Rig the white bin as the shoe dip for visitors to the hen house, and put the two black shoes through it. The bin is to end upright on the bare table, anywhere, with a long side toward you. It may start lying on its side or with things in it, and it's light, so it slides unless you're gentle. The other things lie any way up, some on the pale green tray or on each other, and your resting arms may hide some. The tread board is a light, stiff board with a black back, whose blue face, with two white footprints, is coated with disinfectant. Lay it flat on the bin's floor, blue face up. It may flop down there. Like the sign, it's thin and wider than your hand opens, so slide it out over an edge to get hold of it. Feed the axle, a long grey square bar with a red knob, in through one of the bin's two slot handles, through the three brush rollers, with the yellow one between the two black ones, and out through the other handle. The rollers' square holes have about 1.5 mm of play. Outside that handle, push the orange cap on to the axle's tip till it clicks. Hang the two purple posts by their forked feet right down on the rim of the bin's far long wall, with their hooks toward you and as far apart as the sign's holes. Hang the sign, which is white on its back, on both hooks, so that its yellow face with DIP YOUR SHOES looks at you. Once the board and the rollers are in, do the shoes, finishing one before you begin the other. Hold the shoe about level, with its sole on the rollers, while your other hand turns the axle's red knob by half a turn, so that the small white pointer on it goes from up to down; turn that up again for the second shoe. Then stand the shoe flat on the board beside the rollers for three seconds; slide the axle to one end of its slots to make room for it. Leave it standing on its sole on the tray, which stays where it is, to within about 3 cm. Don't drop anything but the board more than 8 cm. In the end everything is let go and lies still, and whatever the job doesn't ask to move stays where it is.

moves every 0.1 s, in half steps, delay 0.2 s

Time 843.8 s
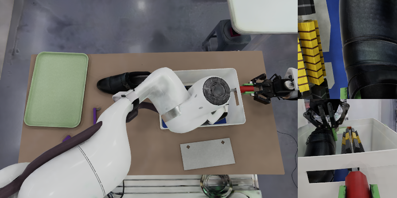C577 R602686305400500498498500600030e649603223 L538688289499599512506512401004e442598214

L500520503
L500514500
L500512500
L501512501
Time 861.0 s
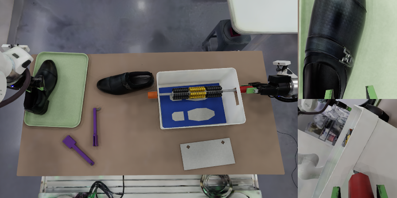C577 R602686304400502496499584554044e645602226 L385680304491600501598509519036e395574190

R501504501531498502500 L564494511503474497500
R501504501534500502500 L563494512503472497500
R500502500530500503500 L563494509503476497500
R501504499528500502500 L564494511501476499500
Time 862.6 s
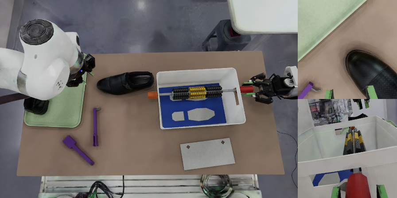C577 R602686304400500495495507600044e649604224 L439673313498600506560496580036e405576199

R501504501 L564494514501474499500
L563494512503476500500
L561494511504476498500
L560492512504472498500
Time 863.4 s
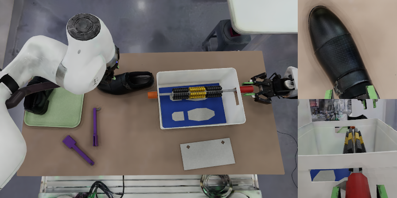C577 R602686304400500495495497600044e650604224 L468670319500599510524490596036e415581206

L558492511501476499500
L550494514501478499500
L546496513503482500500
L536498509503484500500
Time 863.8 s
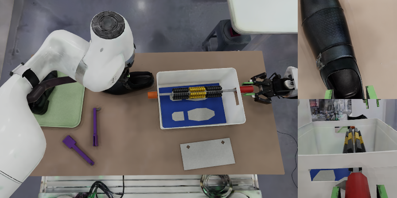C577 R602686304400500495495497600044e650605224 L481669321501599512507488599036e419584210

L519498504501490501500
L513496507500492500500
L514498505500492500500
L517498505500492500500
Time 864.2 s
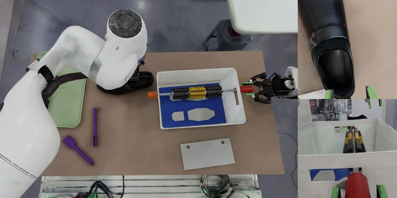C577 R602686304400500495495497600044e650605224 L487668322500599513500487599036e423586212

L517500502500492500500
L511498505503494500500
L510498504503494500500
L510500504501494501500
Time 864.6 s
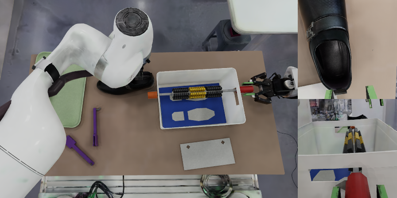C577 R602686304400500495495497600044e650605224 L491668322500599514495486599036e425588214

L509500505500494500500
L503500506
hold
hold
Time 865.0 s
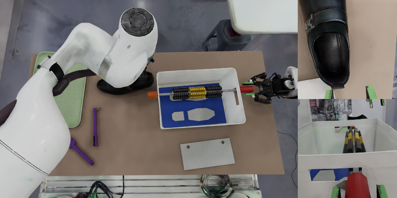C577 R602686304400500495495497600044e650605224 L493668323500599515491486599036e426589214

hold
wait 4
R500500500500500500460 L494524503500502500500
R500500500497500500460 L489548509500506500500
R500500500492500500460 L486568515500506500500
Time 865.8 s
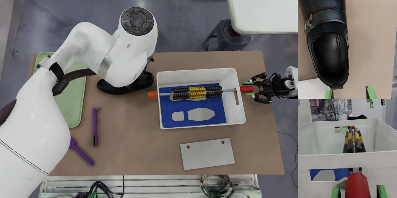C577 R602686304400500495495497600042e650605224 L492669323500599514491486599036e426589215

R500500500489500500467 L488570516500506500500
R500500500492500500471 L493546510
R500500500453500497471 L495540509
R500500500412500494471 L496540507501504499500
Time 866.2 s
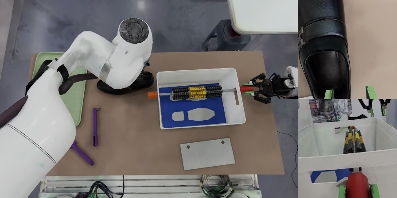C577 R602686304400500495495503600029e649604224 L489682325500599514495486599036e426591217

R500502497442498495490 L499534507
R500502497452498496490 L502532507
R500502497438500496490 L500524506
R500502497440500496490 L500530506
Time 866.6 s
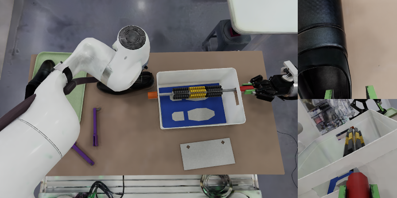C577 R602686305400500495495546589029e648604225 L489688326500599514497486599036e427593219

R500502497467500497490 L500522506
R500502497472500498490 L502514504
R498500496466500498490 L502512504
R498500496467500497490 L502518504
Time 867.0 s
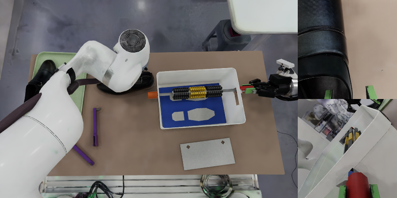C577 R602686305400501495497576565029e646604226 L489693327501599514497486599036e428594220

R500500497469500498490 L502518504
R498500496469500498490 L502516504
R500500497469500498490 L499514504
R500500497479498499490 L500512503
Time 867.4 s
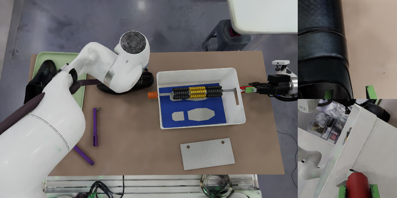C577 R602687305400501495498589545029e645604226 L489696327500599514497486599036e428595221

R500498497449498496490 L500506503
R500498497411500496490
R499498499443500496490
R499496499489500500490
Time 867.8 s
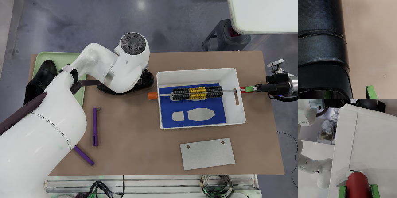C577 R602687304400501494501600505029e644604227 L489697328500599514497486599036e428596222

R499496499
R500496500
R500496500
R500496500
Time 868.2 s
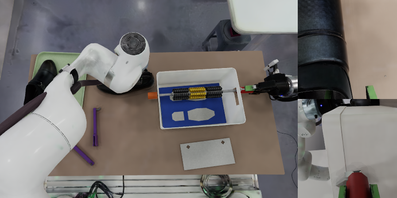C577 R602687304400501494501600500029e644604228 L489697328501599514497486599036e428596222

R500496500
R500496500
R500496500
hold
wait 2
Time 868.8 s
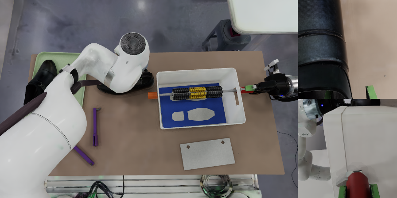C577 R602687304400501494501600500029e644604228 L489697328501599514497486599036e428596222

hold
L500500500500500500464
L500500500500500500464
L500500500500500500467
L500500500500500500476
L500500500500500500486
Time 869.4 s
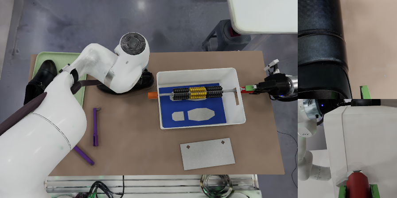C577 R602687304400501494501600500029e643604228 L489697328501599514497486599014e428596222

L501500499499500501495
L501500499499498501495
L501500499500498500495
hold
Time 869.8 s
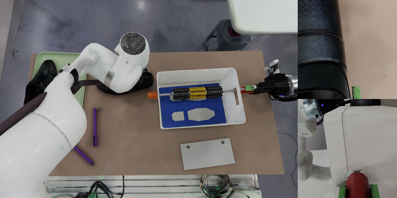C577 R602687304400501494501600500029e643604228 L489697328500599514497486599005e428596222

hold
hold
hold
L490470499500502500495
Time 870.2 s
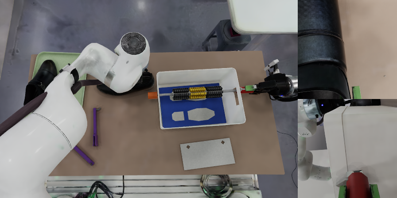C577 R602687304400501494501600500029e643604228 L489697328500599514496486599005e428595221

L482440499
L476406496497516500495
L476398496497530500495
L487416496499536499495
L493434496500538500495
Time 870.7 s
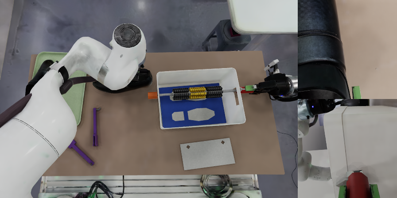C577 R602687304400501494501600500029e643604228 L486685328502599514505486599005e425591218

L497440494500540500495
L496436496500540500495
L496440493497538500495
L500448489497538500495
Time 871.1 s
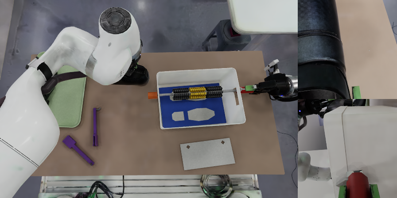C577 R602687304400501494501600500029e643604228 L485669327506599513536485592005e421587215

L508460486499540499495
L509466484500540500495
L512476478500538500495
L519480477500538500495
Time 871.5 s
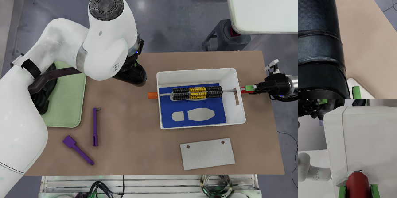C577 R602687304400501494501600500029e643604228 L487661323510599510561486578005e419586213

L522488474499540499495
L522492471500538500495
L523496472500538500495
L525496471500540500495
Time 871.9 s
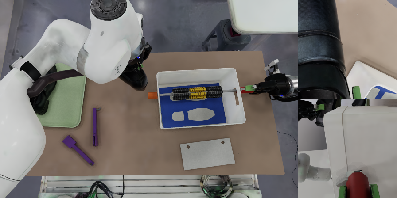C577 R602687304400501494501600500029e643604228 L492659318512599507581486557005e419585212

L523494472499540499495
L523494472500538500495
L523494472500538500495
L525494471500538500495
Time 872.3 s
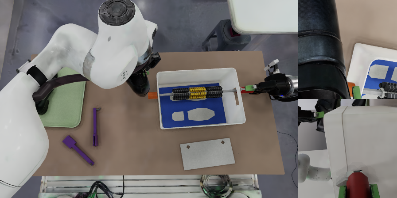C577 R602687304400501494501600500029e643604228 L498659312514599503594486531005e420585211

L523494472500538500495
L523494475500540500495
L525494477500540500495
L525494479499538499495
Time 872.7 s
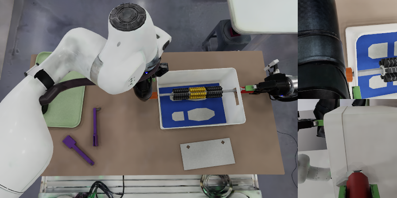C577 R602687304400501494501600500029e643604228 L504659305514599499599486503005e420585211

L526496481499538499495
L525494482500538500495
L525494485500538500495
L524494487500540500495
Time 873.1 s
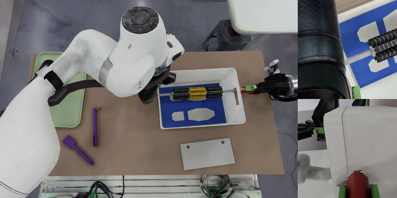C577 R602687304400501494501600500029e643604228 L510659300514599494596485474005e422586212

L522496491500540500495
L522496494501538501495
L524496492501538501495
L524494492500540500495
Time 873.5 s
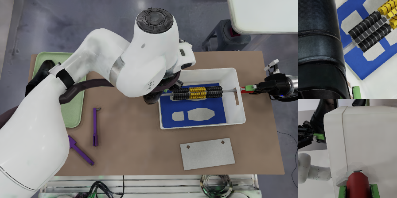C577 R602687304400501494501600500029e643604228 L515660297512599491584485448005e425589215

L521496495500540500495
L521496498501538501495
L524496495501538501495
L524494492500538500495
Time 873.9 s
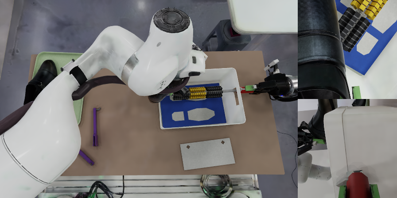C577 R602687304400501494501600500029e643604228 L520660295509599488565485426005e429593218

L521494495500538500495
L520494497500540500495
L524496495501540501495
L524496495501538501495
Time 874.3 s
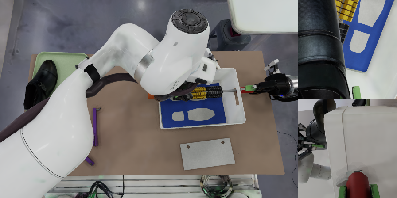C577 R602687304400501494501600500029e643604228 L526660292505599486541485410005e434598221

L521496498500534500495
L518496498500532500495
L511508502500522500495
L507514501501512501495
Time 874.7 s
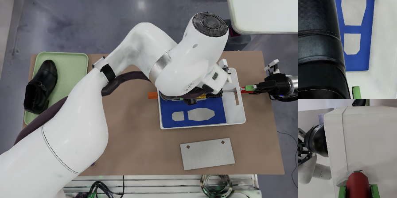C577 R602687304400501494501600500029e643604228 L531661290501599485518485403005e439603223

L503514503500506500495
L500510506
L499510504
L499510504
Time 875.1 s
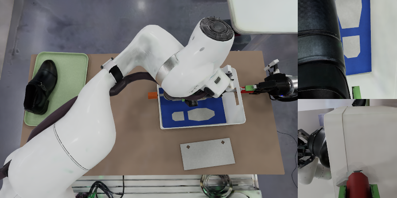C577 R602687304400501494501600500029e643604228 L533664290500599485510485402005e441607224

L500510503
L500514503
L500514503
L499508504
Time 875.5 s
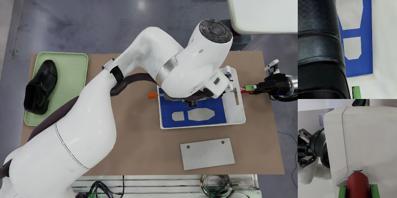C577 R602687304400501494501600500029e644604228 L533666290500599485510485402005e441607224

L499504504
L499504504
L499504504
L499504504
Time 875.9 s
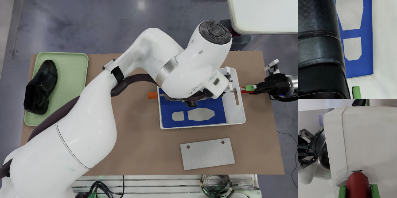C577 R602687304400501494501600500029e644604228 L533667290500599485510485402005e441607224

L499504504
L500504503
L500504503
L500504503
L500504503
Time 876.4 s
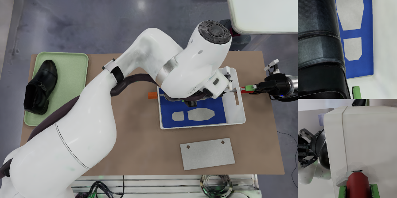C577 R602687304400501494501600500029e644604228 L533667290500599485510485402005e441607224

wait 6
R500498500545500501490
R500498500589500504490
R499500499603500507490 L499504504
R500502497603500507490 L497506506
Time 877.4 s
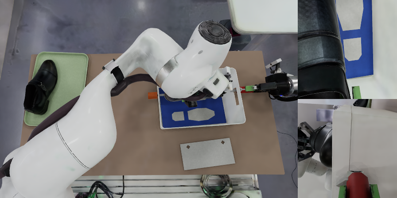C577 R602686305400501494499595533029e644604227 L533667290500599485510485402005e441607224

R498504496602500508490 L496506510
R498502496602500508490 L496504510
R498502496602500508490 L495504511
R497502497603500507490 L495504511
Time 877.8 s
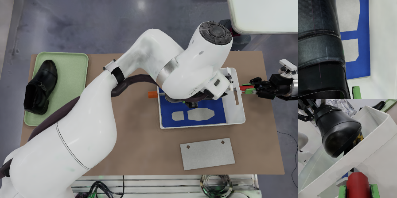C577 R602686305400501494496552585029e647604226 L534667289500599484510484402005e441606224

R497502497557500504490 L495504511
R497502497513500501490 L496502510
R497500497 L496502510
L496502510
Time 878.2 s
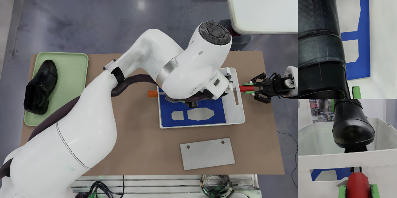C577 R602686305400500495495501600029e649605224 L534667289500599484510484402005e441607224

L496502510
L496500510
L496500510
L496500510
L496502510
L496502510
L496502510
L496500510
L496500510
R499500499497500500515 L496502510
R499500499492500500515 L496502510
R499500499448500497515 L496502510
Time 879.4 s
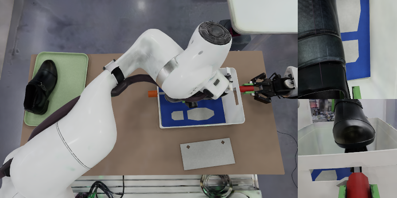C577 R602686305400500495495501600029e649604224 L534667289500599484510484402005e441607224

R503502503408500493510 L496500504
R506500508398500492500 L496500504
R506500508398500492500 L496500504
R506502508397502493500 L496500504
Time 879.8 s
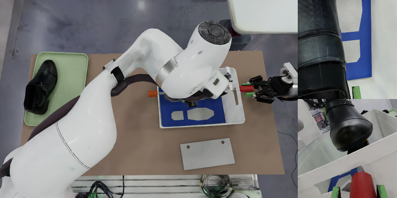C577 R601686303400500493494554584045e647604225 L534667290501599485510485402005e441607224

R509500508397502493500 L496500504
R509498508398502495500 L496500504
R507500510397502493500 L496500504
R506500508442502495500 L496500504
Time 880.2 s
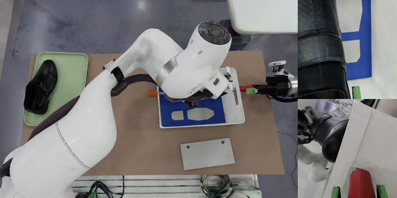C577 R601686303400499493498598521045e645604227 L534667290501599485510485402005e441607224

R506500508489502498500 L496500504
R506500505 L496500504
R507504504 L496500504
R506502505 L496500504
